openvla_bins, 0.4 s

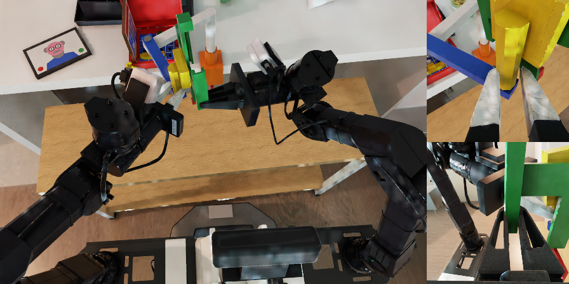R -15 -72 524, -96 20 -20, -28 -82 50, 12. L -72 -102 560, 45 -70 55, 88 44 -17, 20. Camera 705, 0 -38 -93

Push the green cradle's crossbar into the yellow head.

128 125 113 72 143 124 0 126 128 127 129 128 126 0
